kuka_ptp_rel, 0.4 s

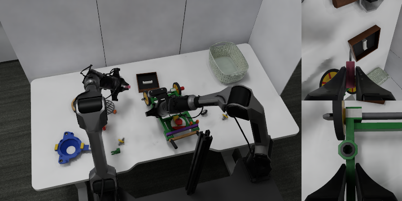R joints 58 115 -74 -38 35 76, 311 38 80, 49 15 -86, 17 -98 -8, 12. L joints 1 115 -79 -52 49 -35, 447 156 117, 28 -61 -74, 83 -24 50, 12. Camera -433 230 1231, 57 -12 -81, -21 -98 0

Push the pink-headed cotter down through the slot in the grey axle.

R: GRIP(0.0)
L: PTP_REL {A1 -1.44, A2 -1.78, A3 3.37, A4 -5.27, A5 2.59, A6 -11.90}
L: GRIP(0.0)
